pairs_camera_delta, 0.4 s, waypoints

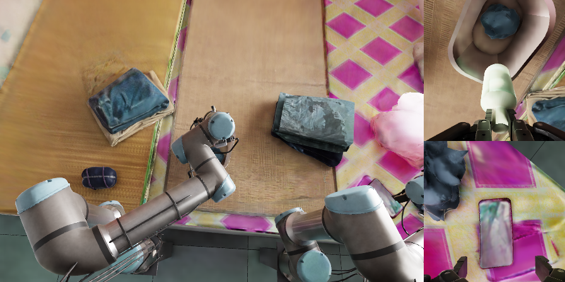R 772 205 1111, 0 34 94, -81 55 -20, 87. L -9 -89 1066, -13 -16 98, -97 24 -9, 22. Camera 1253, 0 -34 -94

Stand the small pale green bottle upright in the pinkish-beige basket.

R: position x=+0 y=+0 z=+0 rotation rx=+0.0 ry=+0.0 rz=+0.1 grip=+1 | L: position x=+7 y=+40 z=+115 rotation rx=-0.2 ry=-0.1 rz=+0.1 grip=-22
